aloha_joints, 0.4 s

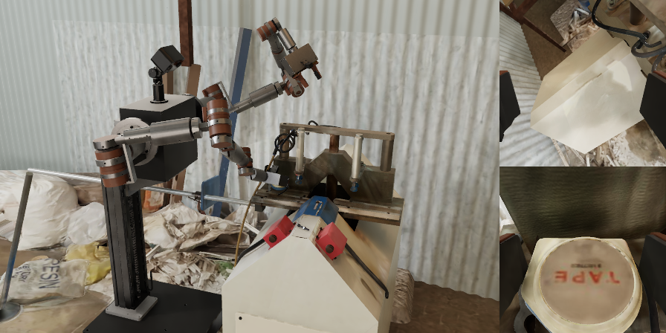R joints 10 96 -30 -83 -1 16 113, 407 155 64, 19 89 -42, 98 -20 1, 65. L joints -29 54 -40 -94 -83 129 -25, 470 413 440, 58 -3 -81, -52 -78 -35, 72. Camera 941 -1677 821, -32 88 -34, 94 34 0
[-0.501, 0.939, -0.701, -1.642, -1.451, 2.258, -0.438, 1.00, 0.169, 1.671, -0.516, -1.456, -0.024, 0.278, 1.981, 0.90]

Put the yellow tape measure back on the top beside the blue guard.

[-0.501, 0.939, -0.701, -1.642, -1.451, 2.258, -0.438, 1.00, 0.173, 1.622, -0.511, -1.531, -0.024, 0.313, 1.969, 0.74]
